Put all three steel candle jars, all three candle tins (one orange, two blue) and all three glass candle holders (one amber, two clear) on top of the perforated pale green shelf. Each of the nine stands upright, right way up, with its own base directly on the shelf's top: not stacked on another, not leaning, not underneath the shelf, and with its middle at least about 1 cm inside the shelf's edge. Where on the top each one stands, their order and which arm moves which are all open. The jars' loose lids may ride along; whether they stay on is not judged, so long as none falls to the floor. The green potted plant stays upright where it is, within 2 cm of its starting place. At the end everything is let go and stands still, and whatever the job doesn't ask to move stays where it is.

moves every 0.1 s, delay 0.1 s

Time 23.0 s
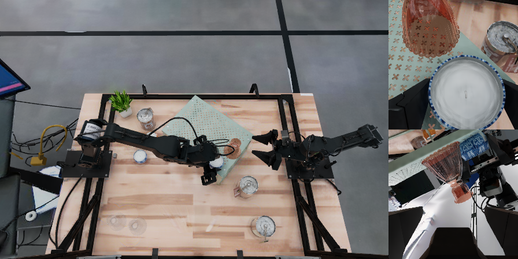C565 R556707334402502521481453414080 L525723321568572513519500402062

hold
hold
L500500499500500500514
L500499500500500500514
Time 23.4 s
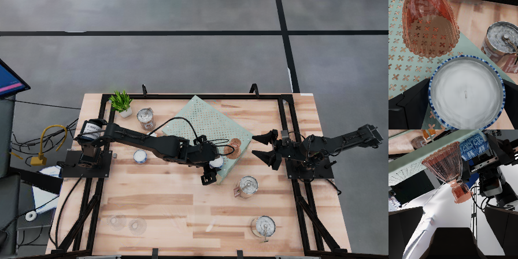C565 R556707334402502521481453414080 L525723321568572513519500402062

L496496499500500500512
L492490497
L483481497
L477476496
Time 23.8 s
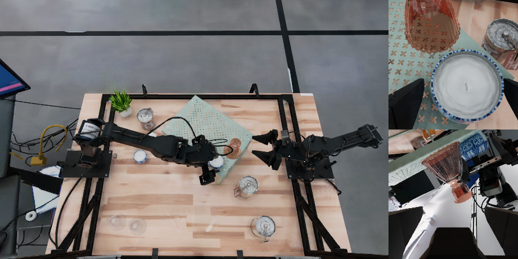C565 R556706334402502521481453414080 L522722321567573514519500402074

L465484499500499501500
L457495502499499503500
L446507506499498504505
L439514509499497505505
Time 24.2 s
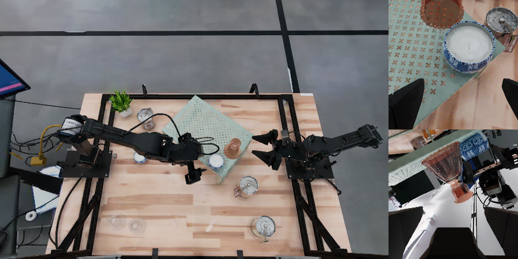C565 R556706334402502521481453414080 L507717321565575514520501402075

L436519510498497505500
L436520511498497505500
L437523510498497505500
L438523511499497506500
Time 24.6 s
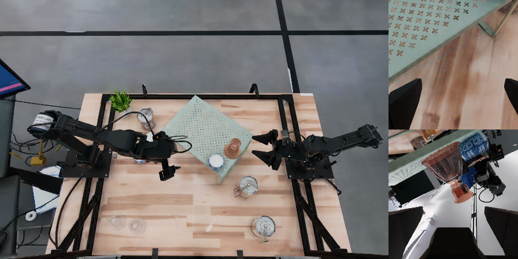C565 R556706334402502521481453414080 L481725325558580515525500403079

L438526512499497506500
L439528512498497505500
L439527511498497505500
L438525512498497506500
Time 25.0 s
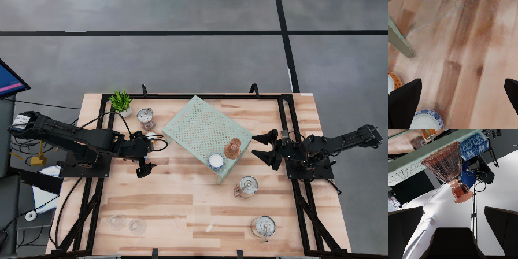C565 R556706334402502521481453414080 L456735330551585516529501404079

L448525511498498505500
L456524511498498504500
L475519506
L488515504499500502500
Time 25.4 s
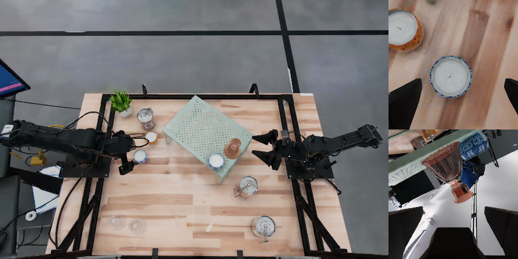C565 R556706334402502521481453414080 L436745334544588515532500405079

L498507502
hold
L501498500
L501498500
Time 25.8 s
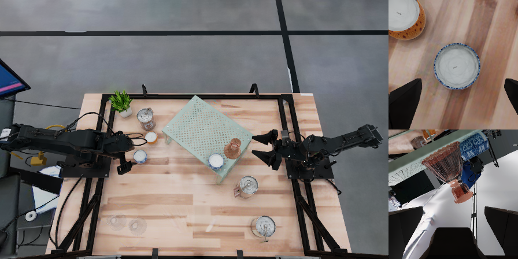C565 R556706334402502521481453414080 L434748335543589514532500405079

L501498500
L501498500
L502498500
L502498500
L502498500
L501498500
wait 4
L503504501
L506510503
L509520505
L512526506501499500500
L512524505
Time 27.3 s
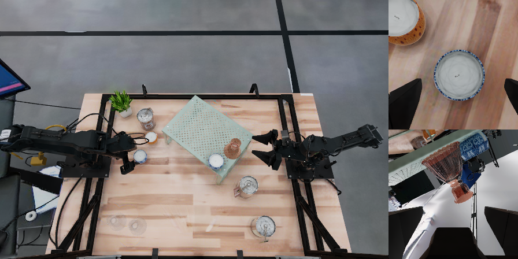C565 R556706334402502521481453414080 L437752337545588515532500405079

L511518504
L506512502
L504508501
L502503501500500500460
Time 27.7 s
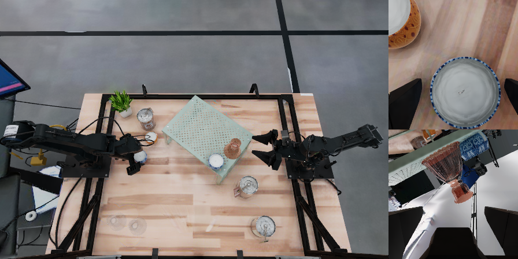C565 R556706334402502521481453414080 L440760338543589516533501406079

L501501500500500500460
L501500500500500500460
L501499500500500500460
L500500500500500500460
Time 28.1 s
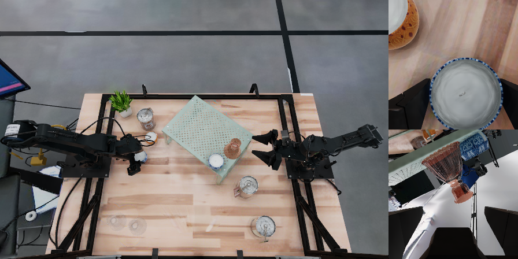C565 R556706334402502521481453414080 L441760338543589516533501406062

L500500500500500500460
L500492500
L501484500
L509466504
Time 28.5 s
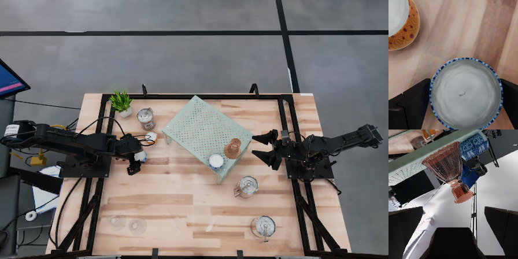C565 R556706334402502521481453414080 L440759338543589516533501406062

L518452508
L527438511500499499490
L531433512
L535432516500499499490
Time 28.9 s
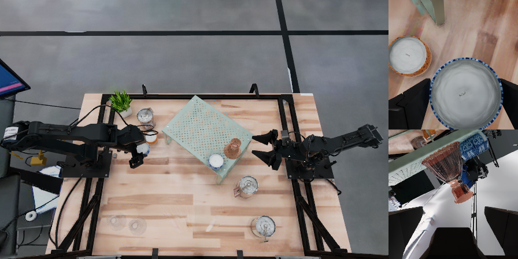C565 R556706334402502521481453414080 L448739341543589516534501406062

L537435518500498499490
L546451527
L553465536500498499490
L558483544
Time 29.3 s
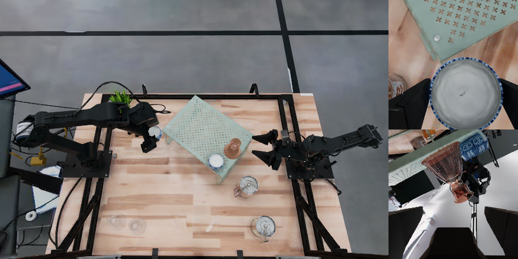C565 R556706334402502521481453414080 L465717351543589517537500407062

L560492546501499499490
L553505543
L547510537500499500490
L530515524
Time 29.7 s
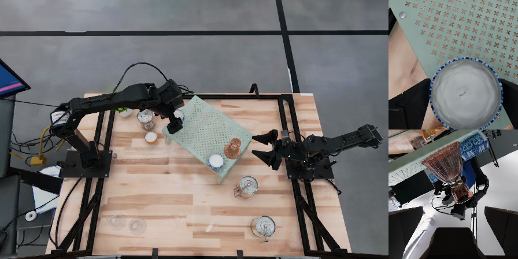C565 R556706334402502521481453414080 L487716368543589518538501408062

L515517512
L505514504
L502510501
L501503501
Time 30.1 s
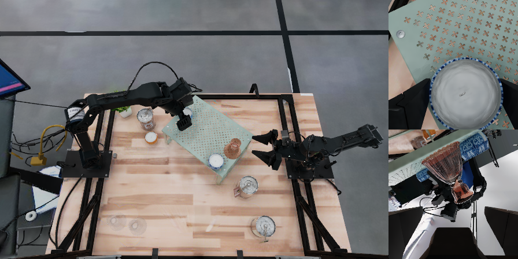C565 R556706334402502521481453414080 L493722373542589518539500408062

hold
hold
hold
hold
L500501499500500500514
